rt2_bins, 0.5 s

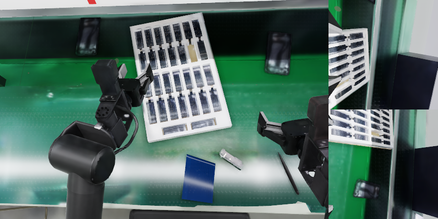R 362 -219 213, 80 14 -58, 15 -99 -2, 107. L 491 141 177, 89 -15 -43, -9 -98 17, 65. Camera 149 1 853, 31 9 -95, 3 -100 -8

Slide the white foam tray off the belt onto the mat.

0 128 128 128 128 128 128 0 155 81 107 105 157 133 100
